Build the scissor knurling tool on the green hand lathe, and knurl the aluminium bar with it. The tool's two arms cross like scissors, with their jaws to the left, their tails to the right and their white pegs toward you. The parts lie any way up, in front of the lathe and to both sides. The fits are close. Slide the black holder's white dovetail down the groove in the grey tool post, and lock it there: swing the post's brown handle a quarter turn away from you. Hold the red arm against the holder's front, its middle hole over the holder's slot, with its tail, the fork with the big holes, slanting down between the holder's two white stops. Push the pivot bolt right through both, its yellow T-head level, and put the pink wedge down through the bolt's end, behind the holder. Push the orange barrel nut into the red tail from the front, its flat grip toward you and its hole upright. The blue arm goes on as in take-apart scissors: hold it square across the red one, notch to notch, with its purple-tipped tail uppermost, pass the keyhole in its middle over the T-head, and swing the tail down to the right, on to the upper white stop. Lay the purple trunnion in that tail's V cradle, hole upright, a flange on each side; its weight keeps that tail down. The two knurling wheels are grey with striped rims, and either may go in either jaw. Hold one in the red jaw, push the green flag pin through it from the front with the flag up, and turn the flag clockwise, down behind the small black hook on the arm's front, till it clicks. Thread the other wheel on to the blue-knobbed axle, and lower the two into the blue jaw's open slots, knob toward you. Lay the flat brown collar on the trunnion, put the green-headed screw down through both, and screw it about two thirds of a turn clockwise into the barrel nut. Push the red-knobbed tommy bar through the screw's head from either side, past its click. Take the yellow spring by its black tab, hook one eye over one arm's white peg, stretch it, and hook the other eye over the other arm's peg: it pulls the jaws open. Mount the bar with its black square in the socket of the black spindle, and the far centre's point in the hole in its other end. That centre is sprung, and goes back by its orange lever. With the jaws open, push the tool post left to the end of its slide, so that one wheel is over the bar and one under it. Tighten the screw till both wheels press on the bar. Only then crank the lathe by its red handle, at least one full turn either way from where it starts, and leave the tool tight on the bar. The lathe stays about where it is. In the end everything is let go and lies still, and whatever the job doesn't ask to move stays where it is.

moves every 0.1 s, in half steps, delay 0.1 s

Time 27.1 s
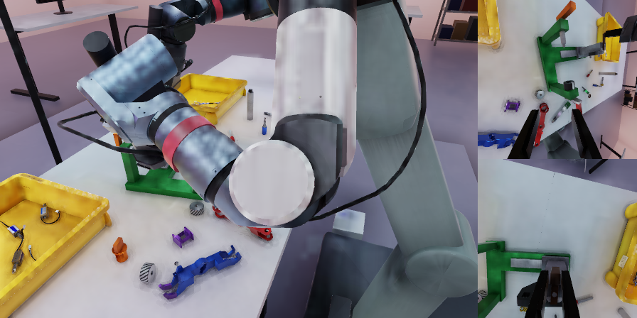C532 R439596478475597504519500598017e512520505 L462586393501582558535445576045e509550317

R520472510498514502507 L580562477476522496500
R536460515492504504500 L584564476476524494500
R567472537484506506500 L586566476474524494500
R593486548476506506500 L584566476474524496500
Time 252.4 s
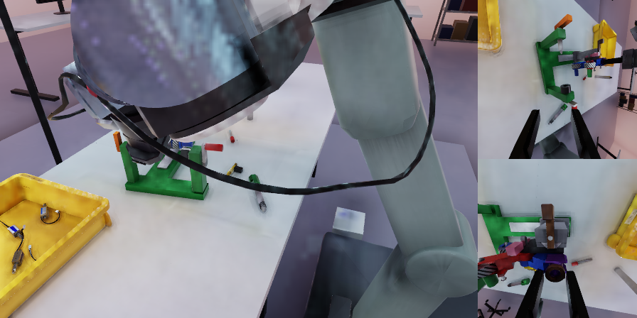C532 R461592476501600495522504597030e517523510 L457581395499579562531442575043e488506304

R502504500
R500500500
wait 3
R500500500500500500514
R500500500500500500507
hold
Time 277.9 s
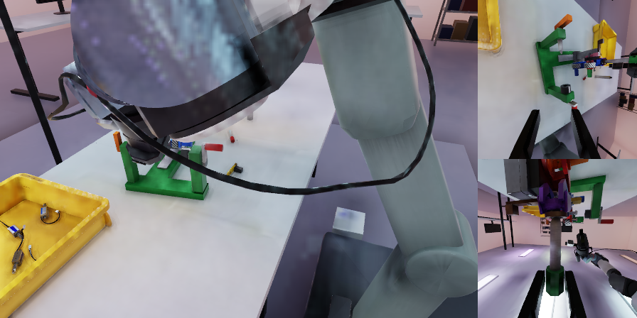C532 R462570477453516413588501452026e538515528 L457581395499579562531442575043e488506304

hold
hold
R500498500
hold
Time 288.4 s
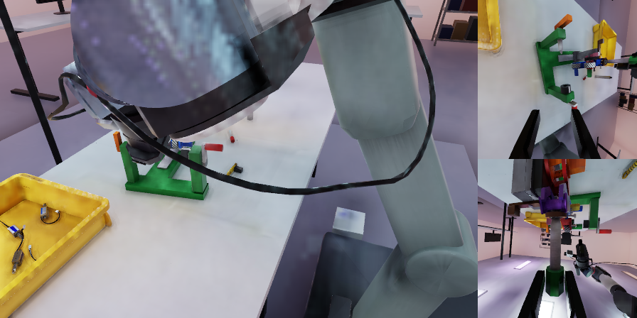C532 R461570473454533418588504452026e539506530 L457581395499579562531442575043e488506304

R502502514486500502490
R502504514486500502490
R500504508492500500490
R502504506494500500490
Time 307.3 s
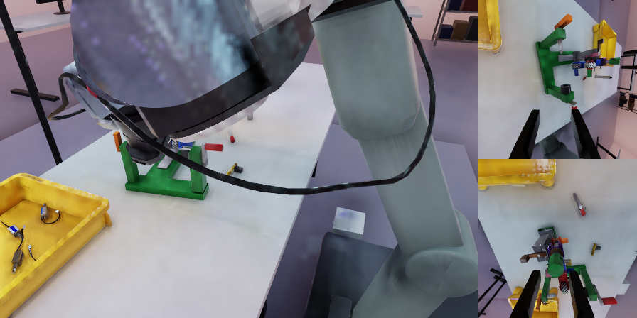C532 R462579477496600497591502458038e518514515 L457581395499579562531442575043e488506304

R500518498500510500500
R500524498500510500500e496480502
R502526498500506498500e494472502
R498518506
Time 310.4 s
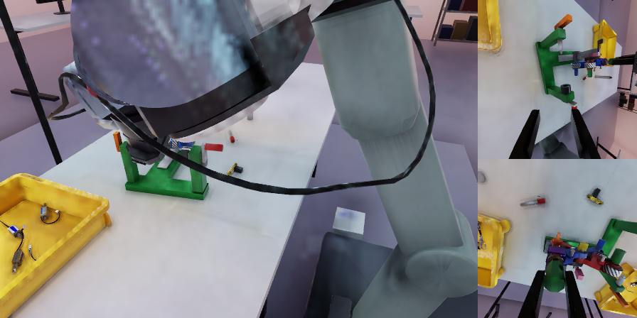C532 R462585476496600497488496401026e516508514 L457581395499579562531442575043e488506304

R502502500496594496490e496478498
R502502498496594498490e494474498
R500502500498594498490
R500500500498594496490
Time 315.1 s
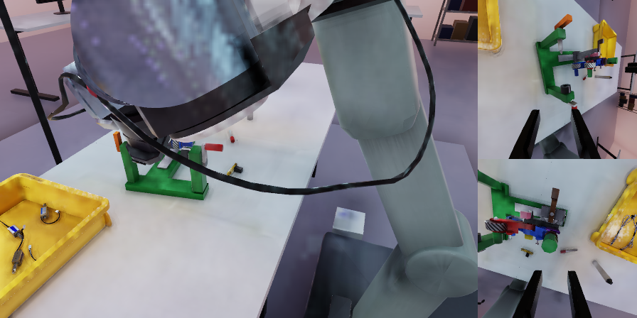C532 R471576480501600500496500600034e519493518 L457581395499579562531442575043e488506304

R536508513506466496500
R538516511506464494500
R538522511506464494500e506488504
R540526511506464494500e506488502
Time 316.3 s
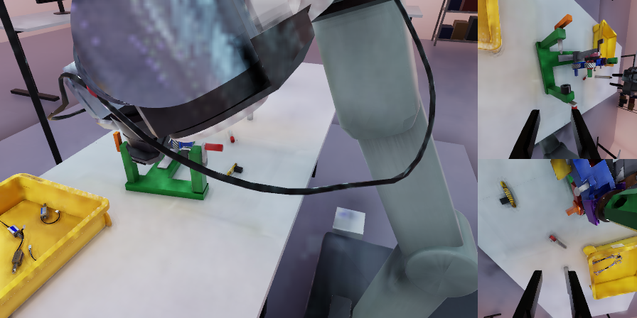C532 R488591484504599515422494562034e520495519 L457581395499579562531442575043e488506304

R510546498506464494500
R510546498504464494500
R510546500504464494500e496542494
R512546502506464494500e498546496
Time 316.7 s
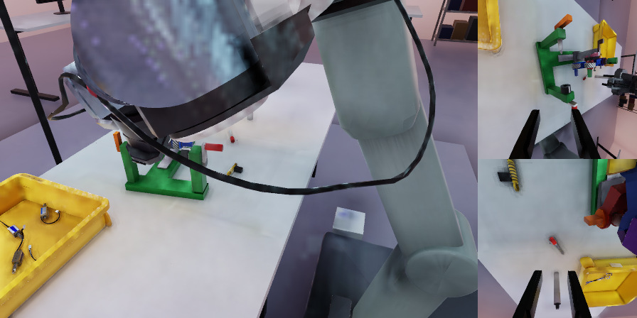C532 R489600484503598519407495538034e517501516 L457581395499579562531442575043e488506304

R512548498504464494500
R510546498504464494500
R512546500506464494500
R510544500506464496500e504544494
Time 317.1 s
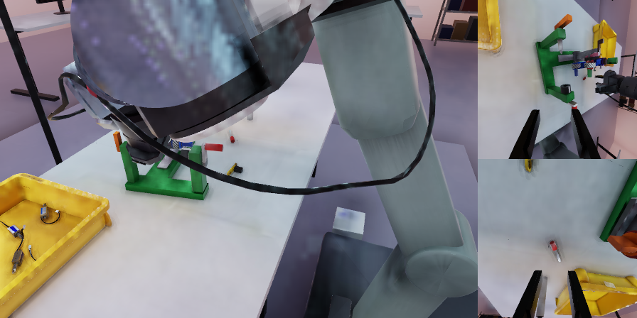C532 R490609484500597523401498510034e516508514 L457581395499579562531442575043e488506304

R510542500504466496500e510548498
R512534500502476494500
R508526500502482496500
R504514500502492498500
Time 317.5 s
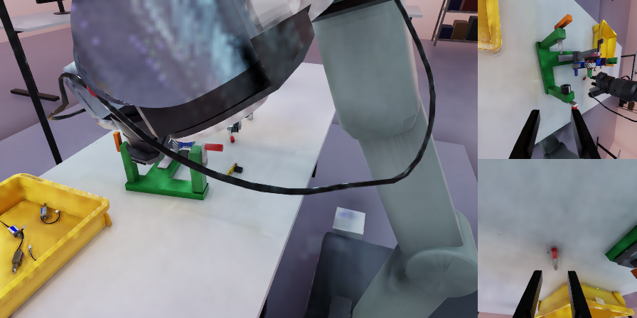C532 R491617483497597526401500488034e516515513 L457581395499579562531442575043e488506304

R506506500e508514502
Re508512504
R504502502
hold
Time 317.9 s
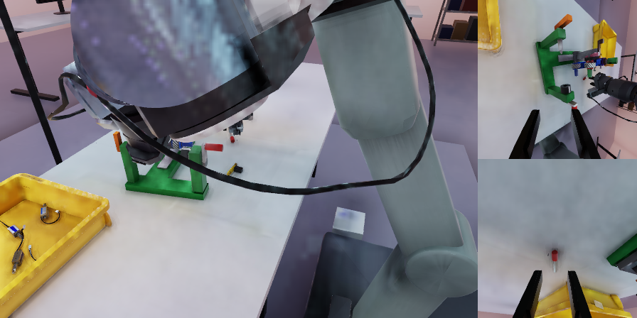C532 R492618483497596526401501486034e517517513 L457581395499579562531442575043e488506304

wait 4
R502518506498500500495
R502534512496500500495
R504544518496500500495
R502546518e528540507
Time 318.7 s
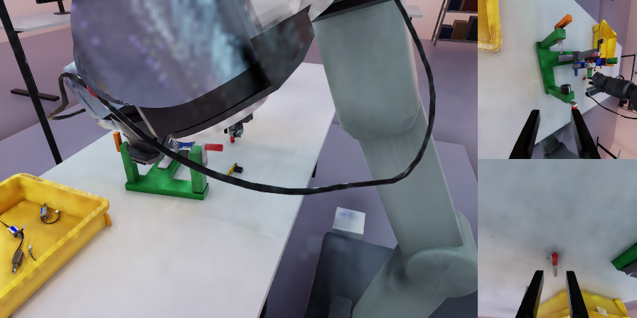C532 R492622485497597524401500486029e518519513 L457581395499579562531442575043e488506304

R504538512e526540506
R506532504
R500516500
R500504498
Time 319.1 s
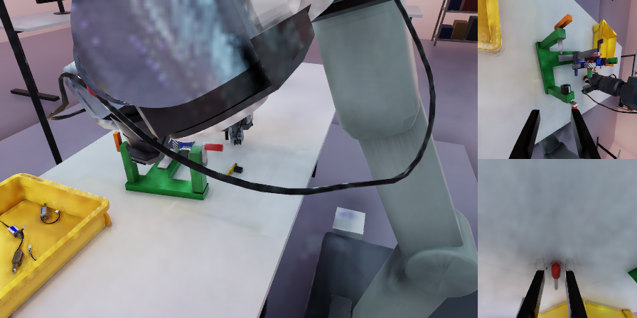C532 R492629488497597524401500486027e522525513 L457581395499579562531442575043e488506304

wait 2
R500502498
R500504498
R500506500
R500504502
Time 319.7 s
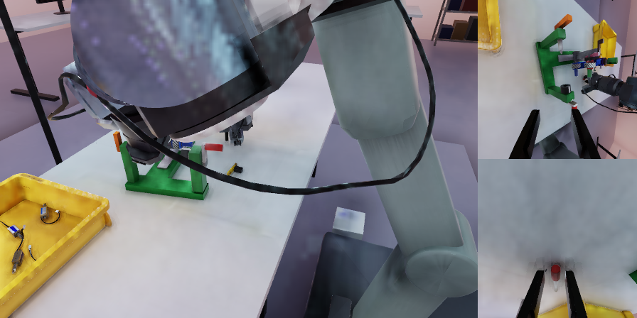C532 R492630487497597524401500486027e522526513 L457581395499579562531442575043e488506304

Re510508504
Re510508504
hold
hold
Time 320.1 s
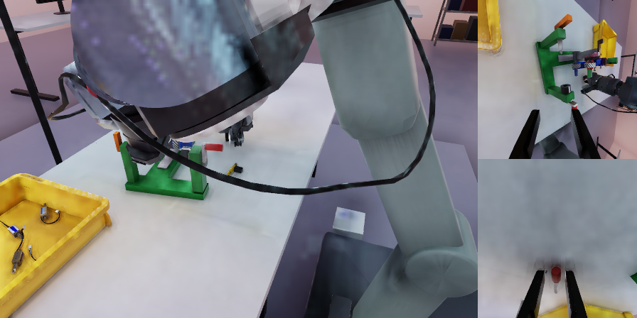C532 R492631487497597524401500485027e523527513 L457581395499579562531442575043e488506304

R498500502498500500472
R498500502498500500472
R500500500500500500487
R500500498500500500487
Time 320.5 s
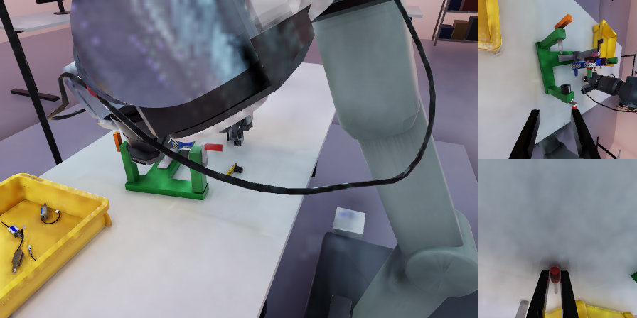C532 R492631488497597523401500485013e523527514 L457581395499579562531442575043e488506304

R500500498500500500487
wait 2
R500484498
R500468498
R494460502
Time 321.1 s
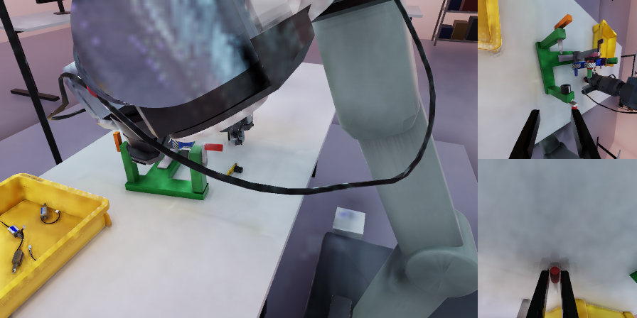C532 R493629487497597523401501485013e523526514 L457581395499579562531442575043e488506304

R496460504
R496476502
R496490502
R498496502
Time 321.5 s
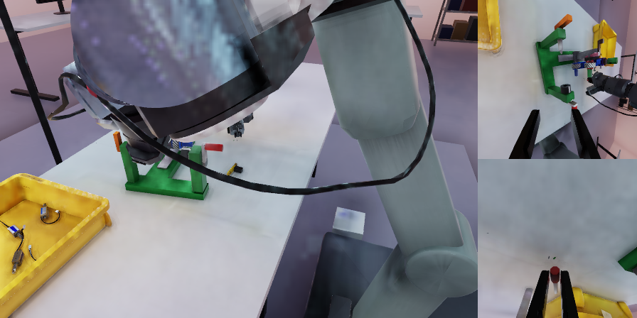C532 R493623487497597523401501485013e523523516 L457581395499579562531442575043e488506304

R496498502
R496498502
R496498502
hold
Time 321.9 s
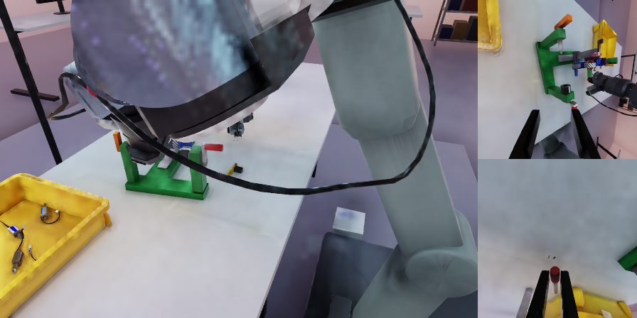C532 R492623487497597523401501486013e523522516 L457581395499579562531442575043e488506304

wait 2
R500496502496506500490 L500498510500492498500
R502490504492514500490 L500496520500486494500
R506484508490524500490 L503492534504480488500
R510482508488530500490 L505490544504472484500
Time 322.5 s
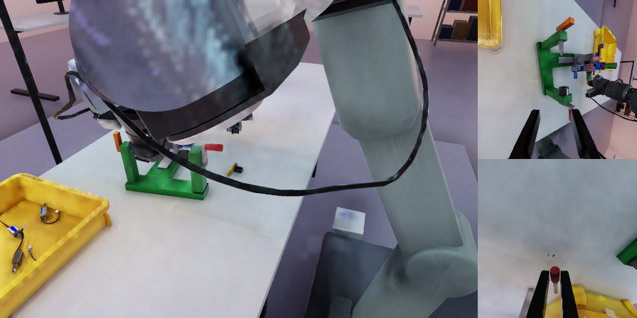C532 R492621488498598520400500493013e525521518 L457581397497579562522440577043e487508305

R510482510486532500490 L505488550504470484500
R508480510484534498490 L505486552506470486500
R508480510484534498490 L505486552506470486500
R508480512486534500490 L505486552504470484500
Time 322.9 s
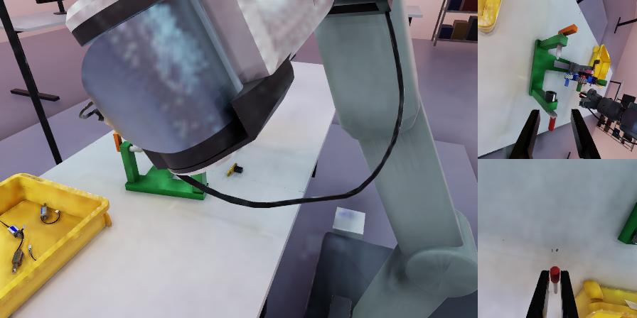C532 R493616490502600509401501517013e530517523 L458579407492578562495438578043e485517308

R510480512486534500490 L505486552506470484500
R508480510486534500490 L505484554506470484500
R510480510486534500490 L505486552506470482500
R510480510484532498490 L505484554506470484500
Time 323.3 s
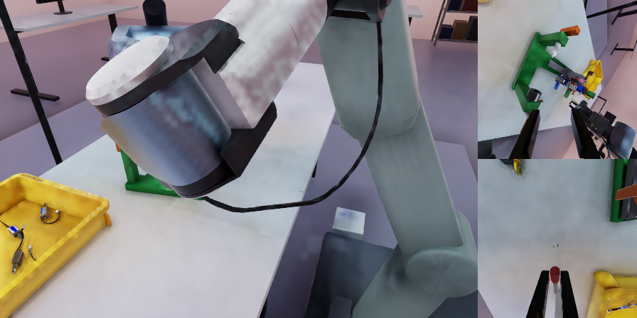C532 R495612492502600497409503541013e536513527 L458577417487578561467438572043e482529316

R510480512484534498490 L505486552504468484500
R508480512486534500490 L505486554506470484500
R510480510486534500490 L507488554506470484500
R508478510486534500490 L505490552504468484500
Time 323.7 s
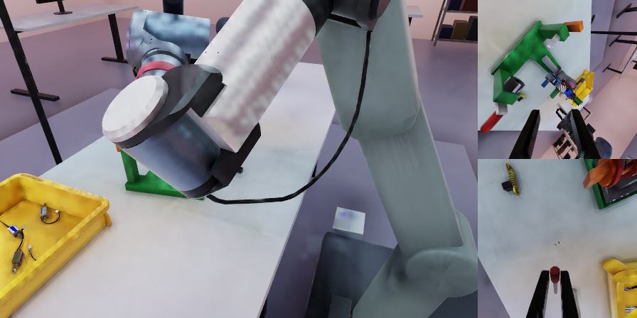C532 R496607494500599485422509562013e543509531 L459575427482578559443442559043e479540327

R508478512486534498490 L505492554506470484500
R510480512484534498490 L505494554506470482500e501544578
R510480512486534500490 L507498550504468482495e505542580
R510480512486534500490 L507500552504468482495
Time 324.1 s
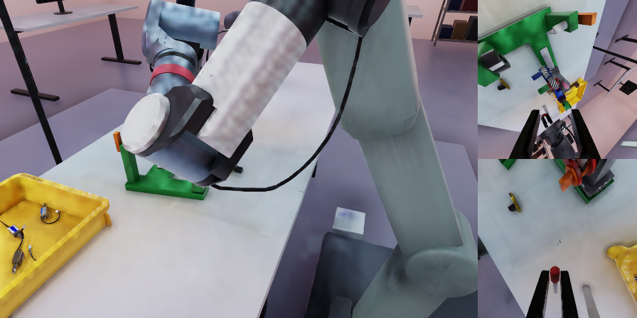C532 R497602496495597475440518578013e550505533 L459574437478580556423450540042e478549342

R508480510484532498490 L507504552504470482500
R510482512486534498490 L507504552504470484500
R508480512486534500490 L507504552504468484500
R510480512486534498490 L507506552506468482500
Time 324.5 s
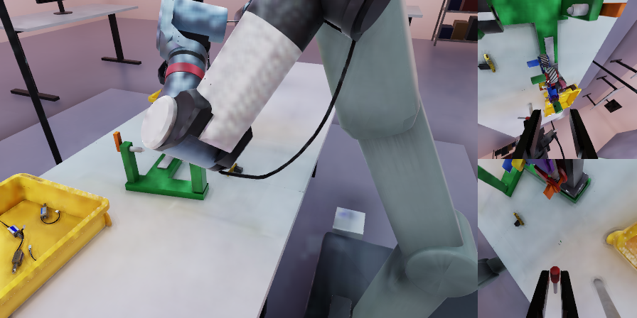C532 R498597497488593466461527588013e557501535 L460575447475581552410460518039e480554358

R508480512486534498490 L507506552504470482500
R510480510486534500490 L507506550504468482500e499496562
R510480512486534500490 L507504552504468484500e497490556
R510480512484532498490 L505506550502470484500
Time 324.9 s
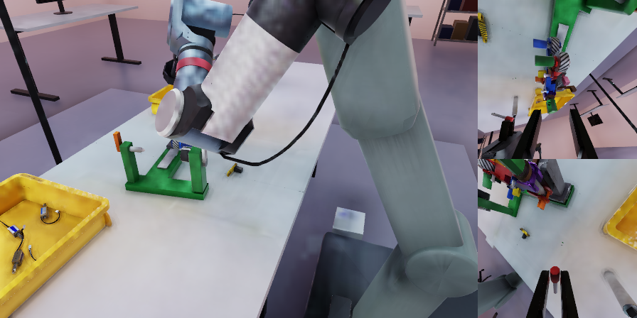C532 R499592499478589460484537592013e564496535 L461577457473583548404473493039e482556371

R510480512484532498490 L507506550504470482500
R510480512486534498490 L507506550504468482500
R510480512486534498490 L505504548504468484500e491476548
R510480512486534498490 L505504548504470484500e483470542
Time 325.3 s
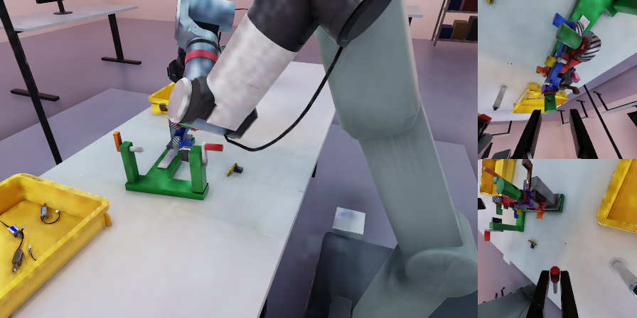C532 R500587502468584457507548588013e569491535 L462578467473586544406487469039e484555383

R510482512486532498490 L499502534502480490500
R510482510488530500490 L505502528502486492500
R508488508490524498490 L502500516500492496500
R508492506492518498490 L500498506e470476495
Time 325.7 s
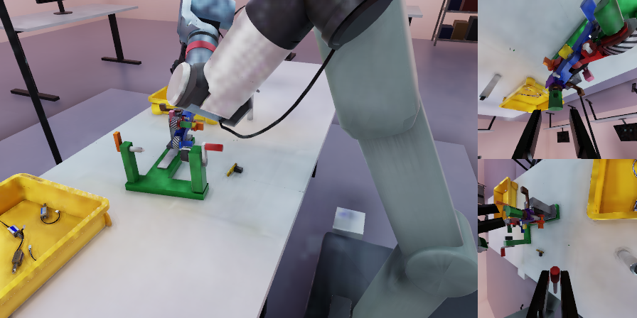C532 R501583504458580457526556579013e574486533 L463579474474587541411494455039e482551389

R504496502496508500490 Le468478489
R506502500 L492498496
R504502500
R504502500
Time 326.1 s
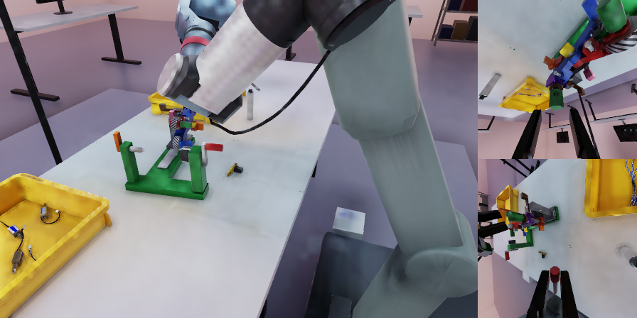C532 R501582504455579457530558576013e575485533 L463579474474588541411494455039e479548389

hold
hold
hold
R478504498496506498490
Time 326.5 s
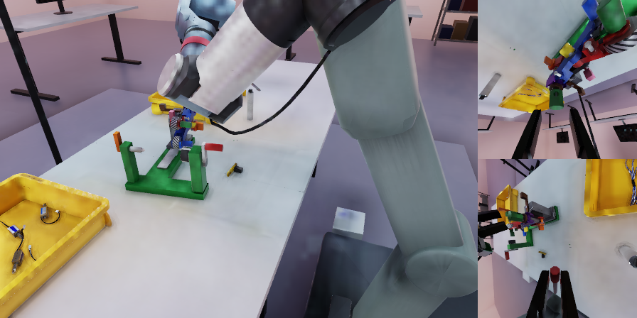C532 R502582504455579457530558576013e574486533 L463579474474588540411494455039e479548389

R452506499490510496490
R416504496484512494490
R396506496478518492490
R384506492476518494490
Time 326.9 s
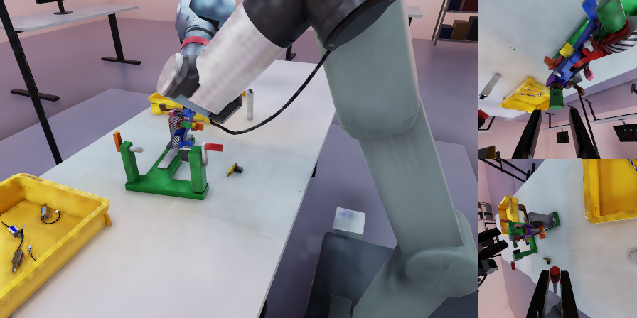C532 R490584504455577454541563566013e568493535 L463579474474588541411494455039e479548389

R384508492476520494490
R380506492476520494490
R382508492476520492490
R386506492476520492490
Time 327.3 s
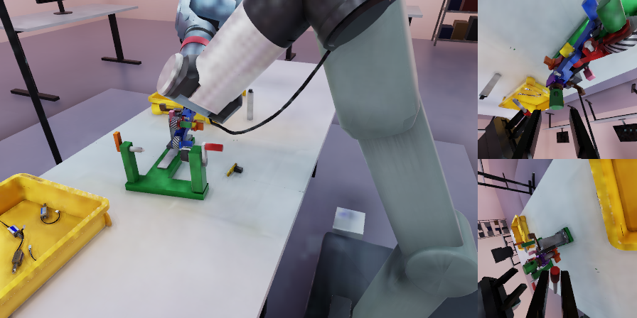C532 R466587504452571448554570546013e552507533 L463579474474588541411494455039e479548389

R392504492478518494490
R434502479486512496490
R471500467492506498490
R494500480
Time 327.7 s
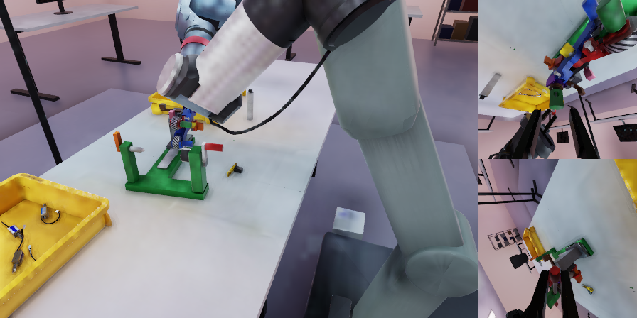C532 R450588501449566445562573530013e539515528 L463579474474588541411494455039e479548389

R498498492
hold
hold
R500498496 L496514506502502498500
R504500492 L490526510504504496500
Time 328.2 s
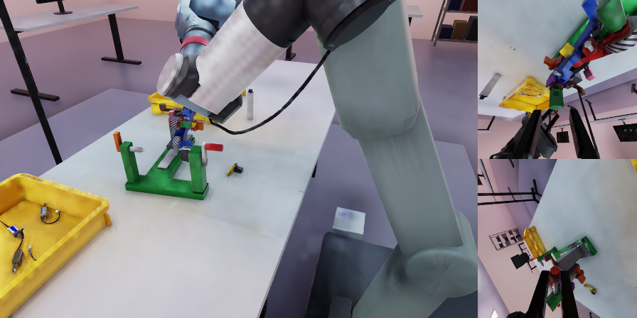C532 R449588499449566444562573529013e539515528 L463579475474587541411495455039e479548389

R506500488 L488530506502502496494
R508502490 L490526508500500498494e482486494
R506502494 L496516504e482486496
R504502498 L494502498
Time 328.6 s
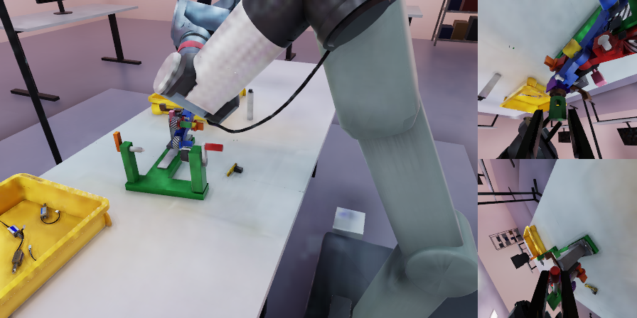C532 R450587497449565444562573529013e539515529 L461584477477587543410498456033e478548388

L500500500500500500466
L500500500500500500466
L500500500500500500475
L500500500500500500475
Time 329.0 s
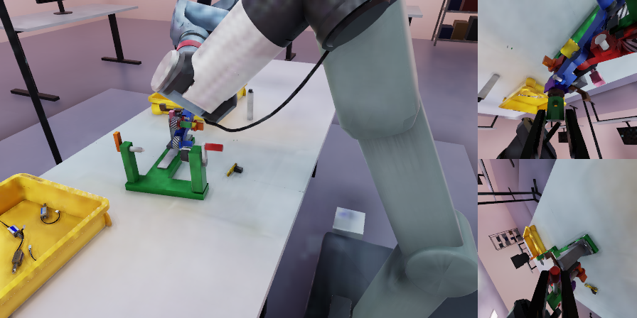C532 R450587497449565444562573529013e540515529 L461584477477587543410497457026e477547388

L500500500500500500474
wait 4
R504502502500504500490
R508504502498506500490
R510504496
R506500490
R506498488
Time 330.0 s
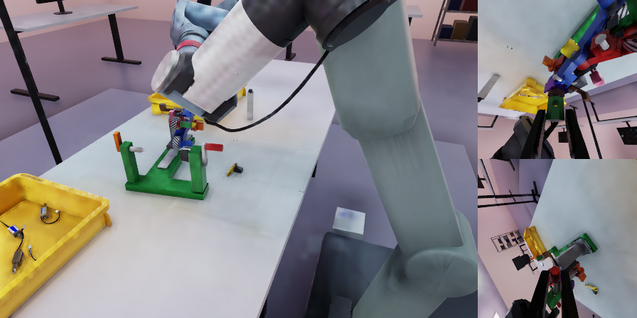C532 R452588497447565445563573527013e541514529 L461584477477587543410497457026e477547388

R506498488
R506500488
R506498488
R506498486
